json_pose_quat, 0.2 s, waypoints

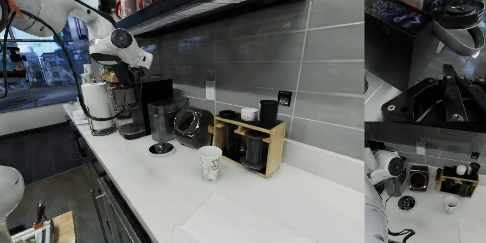R 586 480 400, 45 82 -35, -20 48 86, 0. Camera 228 -463 445, 51 79 -34, 83 -56 -6
{"arm": {"position": [0.586, 0.480, 0.400], "rotation": [0.252, 0.036, 0.822, 0.509], "gripper": 0.000}}

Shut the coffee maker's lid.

{"arm": {"position": [0.585, 0.505, 0.407], "rotation": [0.267, 0.029, 0.804, 0.531]}}
